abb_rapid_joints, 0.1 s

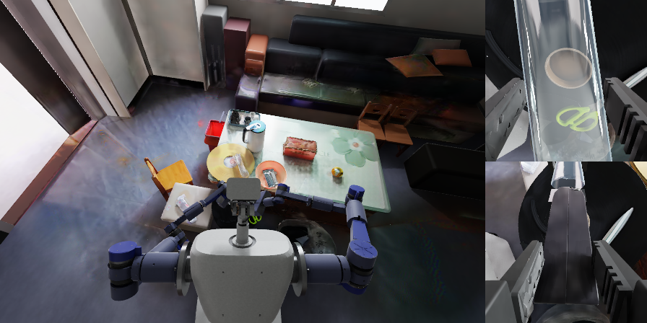R joints 12 68 3 -93 51 49 11, 430 -63 209, 25 49 -83, 90 -43 2, 29. L joints 4 102 -37 -56 -26 81 -108, 500 75 112, 9 -14 -99, 84 -52 15, 45. Camera -116 18 1504, 56 -2 -83, 0 -100 3
T_ROB_R: MoveAbsJ [11.9,67.8,2.8,-93.5,50.7,49.0,10.6], vmax, fine, tool0;
T_ROB_R: g_MoveTo 28.8;
T_ROB_L: MoveAbsJ [3.5,102.3,-37.1,-55.6,-26.3,81.2,-107.6], vmax, fine, tool0;
T_ROB_L: g_MoveTo 44.7;

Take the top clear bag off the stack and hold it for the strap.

T_ROB_R: MoveAbsJ [11.8,68.5,2.9,-92.7,50.6,49.0,10.6], vmax, fine, tool0;
T_ROB_R: g_MoveTo 17.7;
T_ROB_L: MoveAbsJ [3.3,102.7,-36.9,-55.4,-26.1,81.4,-107.9], vmax, fine, tool0;
T_ROB_L: g_MoveTo 40.8;
